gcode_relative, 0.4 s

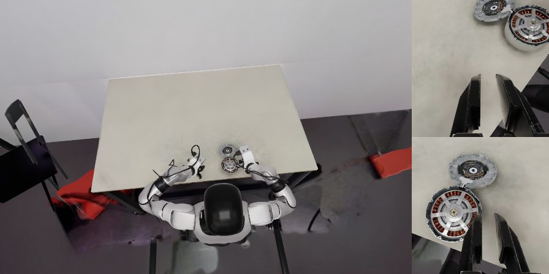R 299 -138 69, 66 25 -71, 35 -94 0, 16. L 280 65 79, 48 -51 -71, -73 -68 0, 18. Camera -123 45 1114, 48 0 -88, -5 -100 -2

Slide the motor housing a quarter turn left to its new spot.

T1 G91 G1 X-7.5 Y50.2 Z-0.7 A-0.7 B1.6 C-2.7 S15.6
T2 G91 G1 X-0.2 Y24.8 Z2.0 A-1.2 B-0.3 C3.7 S18.2
